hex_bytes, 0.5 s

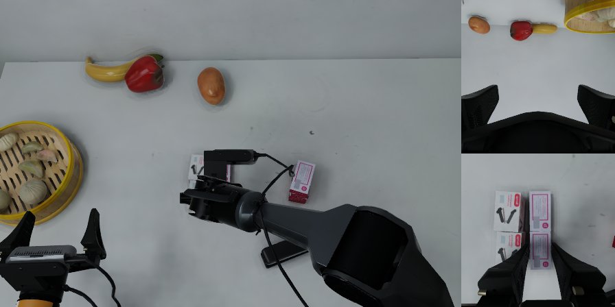R -48 810 283, 1 94 34, 100 0 -1, 39. L -293 634 188, -2 20 98, -100 3 -2, 100. Camera 830, -3 90 43, 100 3 0

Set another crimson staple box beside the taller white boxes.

91896F5CB7F980A84C78E800800800800800800000
